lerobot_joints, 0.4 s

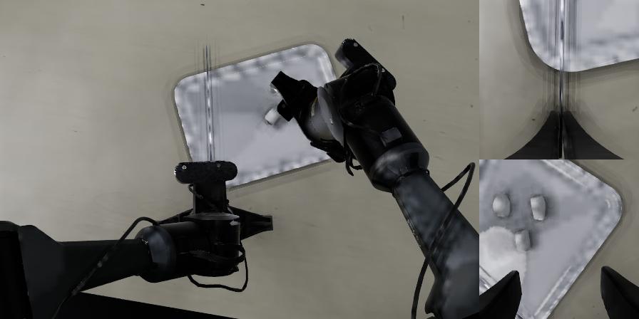R joints 32 104 -73 3 54 61, 320 -89 120, 17 9 -98, -50 -85 -17, 60. L joints -66 109 -55 21 42 -95, 187 32 15, 26 8 -96, 21 -98 -2, 1. Camera 70 -27 888, 24 4 -97, 16 -99 0
{"right_j1.pos": 31.6, "right_j2.pos": 104.1, "right_j3.pos": -73.3, "right_j4.pos": 3.4, "right_j5.pos": 54.2, "right_j6.pos": 61.0, "right_grip.pos": 61, "left_j1.pos": -65.8, "left_j2.pos": 108.9, "left_j3.pos": -55.1, "left_j4.pos": 21.5, "left_j5.pos": 41.7, "left_j6.pos": -94.6, "left_grip.pos": 2}

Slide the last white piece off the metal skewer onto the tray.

{"right_j1.pos": 31.6, "right_j2.pos": 104.1, "right_j3.pos": -73.4, "right_j4.pos": 3.4, "right_j5.pos": 54.2, "right_j6.pos": 61.0, "right_grip.pos": 62, "left_j1.pos": -65.1, "left_j2.pos": 108.8, "left_j3.pos": -54.9, "left_j4.pos": 22.2, "left_j5.pos": 41.1, "left_j6.pos": -95.2, "left_grip.pos": 0}
